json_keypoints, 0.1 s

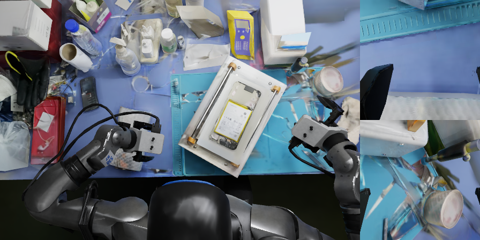R 228 -270 156, 70 20 -69, 68 -48 56, 82. L 166 125 72, -10 -43 -90, -98 19 1, 69. Camera 145 -12 847, 11 8 -99, -3 -100 -8
{"right": {"points": [144.5, -294.2, 237.8, 193.7, -245.7, 127.3, 263.1, -294.1, 183.8]}, "left": {"points": [177.5, 176.6, 179.2, 122.1, 133.6, 72.2, 209.3, 116.3, 70.9]}}

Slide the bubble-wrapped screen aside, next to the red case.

{"right": {"points": [144.4, -294.0, 237.8, 193.7, -245.4, 127.3, 263.1, -293.9, 183.8]}, "left": {"points": [178.2, 178.2, 166.9, 122.4, 135.1, 59.9, 211.1, 117.9, 58.6]}}
